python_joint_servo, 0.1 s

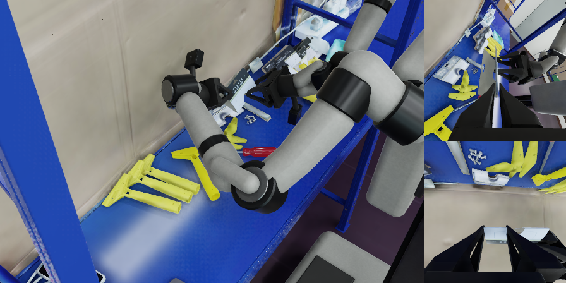R joints -73 36 -114 -116 -100 32 -62, 405 -6 159, 86 14 -48, -16 99 0, 41. L joints -25 45 -19 -109 32 58 -79, 424 83 195, -22 -87 -44, -75 -14 64, 9. Camera -144 867 1081, 42 -53 -74, -79 -62 0
right.servo_j([-1.275, 0.620, -1.992, -2.027, -1.743, 0.556, -1.087])
right.gripper.move(0.041)
left.servo_j([-0.428, 0.787, -0.337, -1.896, 0.566, 1.008, -1.383])
left.gripper.move(0.009)

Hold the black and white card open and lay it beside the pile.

right.servo_j([-1.274, 0.618, -1.992, -2.027, -1.746, 0.557, -1.096])
right.gripper.move(0.026)
left.servo_j([-0.429, 0.783, -0.337, -1.894, 0.564, 1.009, -1.384])
left.gripper.move(0.000)
